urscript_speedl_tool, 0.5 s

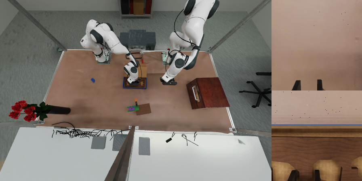R -27 1044 446, 0 100 0, -100 0 6, 29. L 306 823 365, 0 100 0, -100 0 2, 26. Camera 1063, -1 95 31, 100 1 0

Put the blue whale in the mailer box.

speedl(in_tool([-0.058, 0.000, -0.152, 0.00, 0.00, 0.00]), a=5) # right
rq_move(173) # right
speedl(in_tool([0.000, 0.000, 0.000, 0.00, 0.00, 0.00]), a=5) # left
rq_move(180) # left
